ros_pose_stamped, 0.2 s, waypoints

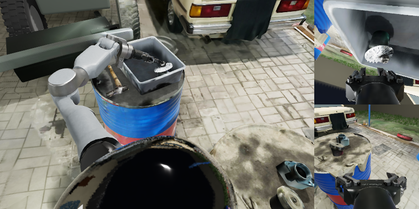R 297 -474 168, 77 30 -57, 36 -93 -1, 102. L 513 730 168, 84 -24 -49, 11 95 -28, 35. Camera -20 -39 866, 37 54 -75, 83 -56 0
right_pose: {position: {x: 0.2969, y: -0.4738, z: 0.1681}, orientation: {x: -0.872, y: -0.158, z: -0.455, w: 0.087}}
right_gripper: {position: 0.1018}
left_pose: {position: {x: 0.5133, y: 0.7295, z: 0.1680}, orientation: {x: -0.021, y: 0.864, z: -0.149, w: 0.481}}
left_gripper: {position: 0.0353}

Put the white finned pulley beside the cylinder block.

left_pose: {position: {x: 0.5093, y: 0.7785, z: 0.1659}, orientation: {x: -0.040, y: 0.860, z: -0.143, w: 0.489}}
left_gripper: {position: 0.0363}
